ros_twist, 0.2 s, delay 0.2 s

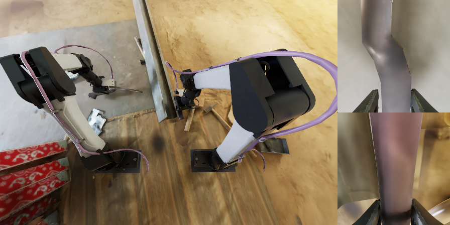R 269 -79 89, -17 28 -95, 19 -93 -31, 27. L 415 404 45, -1 -4 -100, -98 -20 2, 30. Camera 61 -4 655, 31 -2 -95, -1 -100 2

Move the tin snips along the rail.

right_twist: {linear: {x: -0.008, y: 0.010, z: -0.016}, angular: {x: 0.02, y: 0.01, z: 0.00}}
right_gripper: {position: 0.000}
left_twist: {linear: {x: -0.001, y: -0.001, z: -0.002}, angular: {x: 0.00, y: 0.00, z: 0.00}}
left_gripper: {position: 0.000}
